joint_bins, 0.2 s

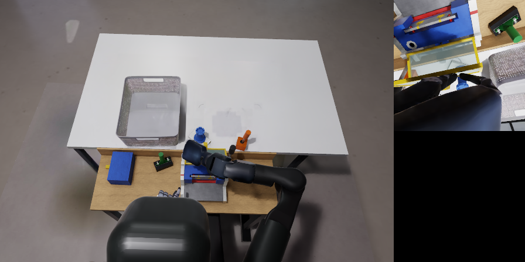R joints -73 -39 72 -20 -42 8 38, 446 -47 161, 34 -6 -94, 26 96 3, 4, tips -17 102 163, -18 127 175, -22 93 113, -40 97 114, -58 100 109. L joints 8 5 -27 -5 107 5 49, 320 14 81, 88 -37 -30, 15 -38 91, 26, tips -11 110 156, -12 161 164, 3 107 105, 22 112 108, 41 115 108. Camera 29 -47 1141, 48 -1 -88, 2 -100 2

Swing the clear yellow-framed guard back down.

136 128 138 104 97 144 137 1 128 128 128 128 128 128 128 128 128 128 128 128 128 128 128 128 128 128 128 128 128 128 101 128 128 128 128 128 128 128 128 128 128 128 128 128 128 128
